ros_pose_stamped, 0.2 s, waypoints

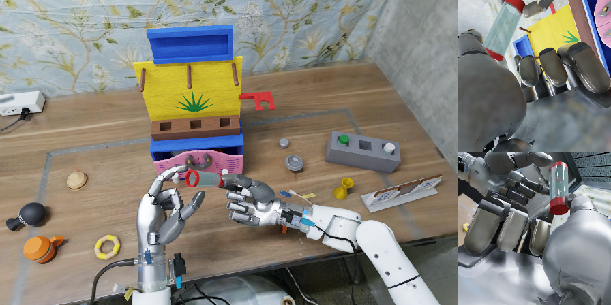R 416 -17 252, 5 69 72, -26 -69 68, 24, tips -51 -144 234, -51 -179 236, -22 -139 139, -2 -145 134, 13 -153 127. L 403 37 280, 32 -90 30, 95 31 -6, 57, tips -58 137 219, -59 208 220, -21 150 135, -3 156 126, 14 163 110. Camera 108 26 793, 57 -12 -82, -20 -98 0
right_pose: {position: {x: 0.4158, y: -0.0170, z: 0.2524}, orientation: {x: -0.028, y: 0.372, z: 0.919, w: 0.131}}
right_gripper: {position: 0.0240}
right_thumb: {thumb_x: -0.0514, thumb_y: -0.1435, thumb_z: 0.2345}
right_index: {index_x: -0.0514, index_y: -0.1790, index_z: 0.2356}
right_middle: {middle_x: -0.0216, middle_y: -0.1395, middle_z: 0.1395}
right_ring: {ring_x: -0.0019, ring_y: -0.1447, ring_z: 0.1335}
right_little: {little_x: 0.0127, little_y: -0.1533, little_z: 0.1265}
left_pose: {position: {x: 0.4026, y: 0.0374, z: 0.2805}, orientation: {x: 0.326, y: 0.495, z: -0.487, w: 0.642}}
left_gripper: {position: 0.0569}
left_thumb: {thumb_x: -0.0580, thumb_y: 0.1375, thumb_z: 0.2194}
left_index: {index_x: -0.0593, index_y: 0.2077, index_z: 0.2201}
left_middle: {middle_x: -0.0206, middle_y: 0.1505, middle_z: 0.1353}
left_ring: {ring_x: -0.0029, ring_y: 0.1564, ring_z: 0.1255}
left_little: {little_x: 0.0142, little_y: 0.1634, little_z: 0.1100}

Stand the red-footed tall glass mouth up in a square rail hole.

right_pose: {position: {x: 0.4157, y: -0.0168, z: 0.2523}, orientation: {x: -0.028, y: 0.372, z: 0.919, w: 0.130}}
right_gripper: {position: 0.0000}
right_index: {index_x: -0.0514, index_y: -0.1789, index_z: 0.2355}
left_pose: {position: {x: 0.4047, y: 0.0319, z: 0.2841}, orientation: {x: 0.327, y: 0.495, z: -0.485, w: 0.642}}
left_gripper: {position: 0.0595}
left_thumb: {thumb_x: -0.0577, thumb_y: 0.1382, thumb_z: 0.2194}
left_index: {index_x: -0.0593, index_y: 0.2076, index_z: 0.2201}
